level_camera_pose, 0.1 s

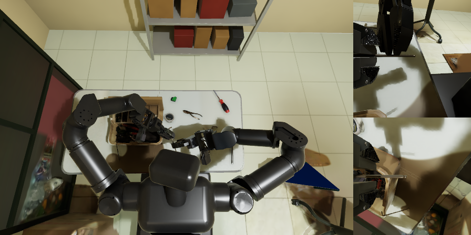R 3 1040 183, -69 73 3, -65 -60 -46, 20. L -23 1033 222, 67 65 -35, -69 72 3, 5. Camera 1223, 1 95 32, 100 -1 0
R501760296431573503435440454020 L494758306567565465431572503005

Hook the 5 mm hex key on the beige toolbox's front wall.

R505756296432573504434441454020 L493759305566567466430571503000
